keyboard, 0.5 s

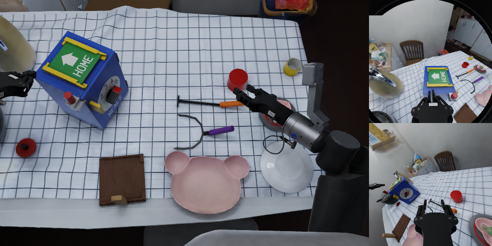R 154 679 358, -64 32 70, 74 52 43, 47. L -345 585 349, 34 61 72, 91 -2 -41, 4. Camera 856, 0 93 37, 100 0 0

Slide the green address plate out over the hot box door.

R> a126 f29 w1 k10 q7 j21 x13 L> d8 f18 w73 e5 j1 x4
